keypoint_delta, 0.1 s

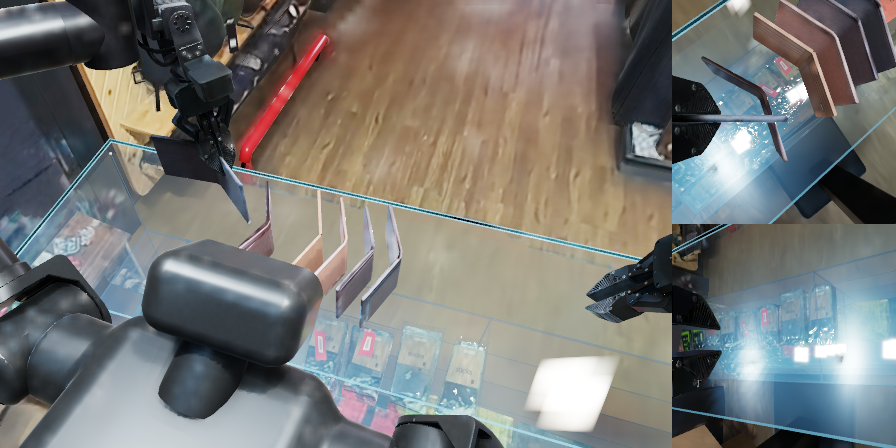R 383 678 390, -41 90 16, -36 0 -93, 19. L -192 642 633, 15 97 -21, -83 1 -55, 5. Camera 852, 0 78 62, 100 0 0

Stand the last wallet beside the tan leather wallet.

R500500500502499505498500496 L539503483479500500476500481
